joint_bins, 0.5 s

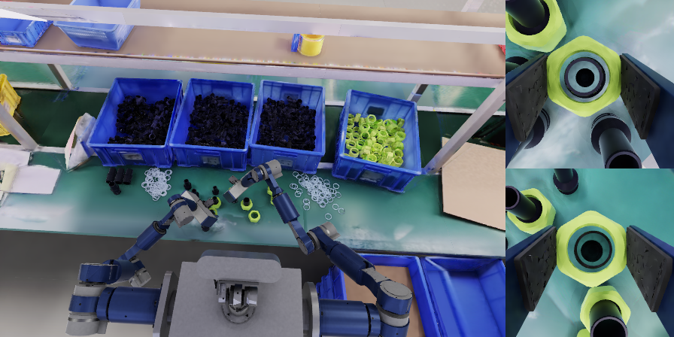R joints -43 114 69 -52 8 80 -18, 525 69 86, 27 31 -91, 76 -64 0, 48. L joints -106 -87 137 -116 -12 99 -8, 435 158 46, 29 -29 -91, -71 -70 0, 47. Camera -110 -19 1246, 55 1 -84, 5 -100 3

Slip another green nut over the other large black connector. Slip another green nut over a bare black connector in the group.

128 128 128 128 128 128 128 124 134 130 128 134 132 117 130 180
